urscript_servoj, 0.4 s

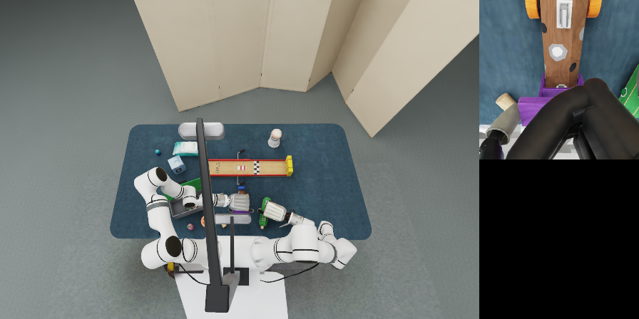R joints -5 -107 47 -51 -16 -76 -178, 219 -157 29, 9 36 -93, 23 90 37, 47, tips -20 91 125, -34 135 145, -32 80 87, -42 81 67, -56 83 55. L joints -76 -83 5 -103 92 35 25, 208 -16 98, -21 1 -98, -2 -100 -1, 87, tips -1 77 137, 9 157 145, 18 80 84, 35 78 77, 50 82 63. Camera -43 -29 1260, 43 1 -90, -2 -100 -2
servoj([-0.0920, -1.8624, 0.8276, -0.8909, -0.2837, -1.3243, -3.1048]) # right
rq_move(137) # right
set_thumb([-0.020, 0.091, 0.125]) # right
set_index([-0.034, 0.135, 0.145]) # right
set_middle([-0.032, 0.080, 0.087]) # right
set_ring([-0.042, 0.081, 0.067]) # right
set_little([-0.056, 0.083, 0.055]) # right
servoj([-1.3181, -1.4491, 0.0913, -1.7970, 1.6096, 0.6077, 0.4432]) # left
rq_move(40) # left
set_thumb([-0.001, 0.077, 0.137]) # left
set_index([0.009, 0.157, 0.145]) # left
set_middle([0.018, 0.080, 0.084]) # left
set_ring([0.035, 0.078, 0.077]) # left
set_little([0.050, 0.082, 0.063]) # left

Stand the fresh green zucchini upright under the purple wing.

servoj([-0.0847, -1.8728, 0.8294, -0.8755, -0.2814, -1.3323, -3.1063]) # right
rq_move(101) # right
set_thumb([-0.020, 0.089, 0.127]) # right
set_index([-0.033, 0.139, 0.146]) # right
rq_move(81) # left
set_thumb([-0.001, 0.076, 0.137]) # left
set_index([0.009, 0.156, 0.145]) # left
